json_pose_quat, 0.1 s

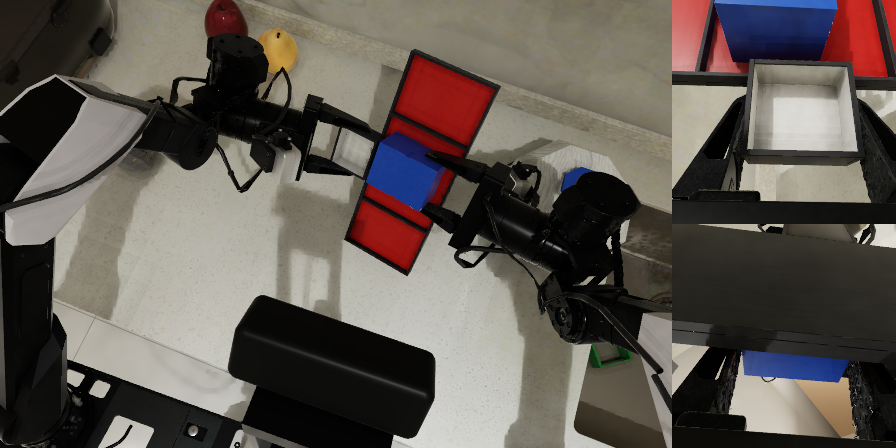R 389 -39 244, 22 97 -11, -62 5 -79, 58. L 420 55 207, 11 -98 -16, -64 5 -77, 58. Camera 156 0 781, 27 8 -96, 32 -95 1
{"right": {"position": [0.389, -0.039, 0.244], "rotation": [0.651, -0.674, 0.316, 0.145], "gripper": 0.058}, "left": {"position": [0.420, 0.055, 0.207], "rotation": [0.180, 0.295, -0.702, 0.622], "gripper": 0.058}}

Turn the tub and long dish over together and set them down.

{"right": {"position": [0.389, -0.032, 0.238], "rotation": [0.629, -0.660, 0.350, 0.216], "gripper": 0.044}, "left": {"position": [0.408, 0.064, 0.203], "rotation": [0.218, 0.355, -0.687, 0.595], "gripper": 0.044}}
